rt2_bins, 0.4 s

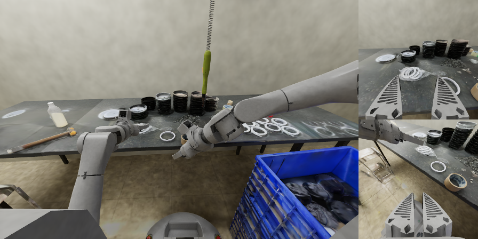R 242 37 95, 42 45 -79, 73 -68 0, 29. L 436 278 144, 91 0 -42, 0 -100 -1, 119. Base. Camera -232 24 567, 87 0 -50, 0 -100 -1

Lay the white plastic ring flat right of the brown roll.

0 128 128 128 128 128 128 193 128 128 128 128 128 128 3 143 133 128
